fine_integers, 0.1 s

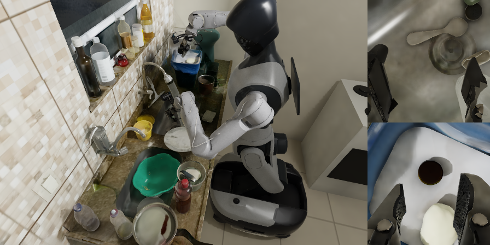R 497 -399 388, 33 22 -92, 57 -82 1, 44. L 463 -5 172, 44 -35 -82, -60 -80 2, 58. Camera 136 983 1129, 17 -69 -71, -97 -25 1
49710,-39935,38818,-28364,-8814,-5875,4354,46254,-522,17196,26787,-8844,8219,5801

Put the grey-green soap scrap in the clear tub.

49629,-40044,40599,-27795,-8594,-7196,4446,46805,-3637,15147,26928,-8934,7998,5894
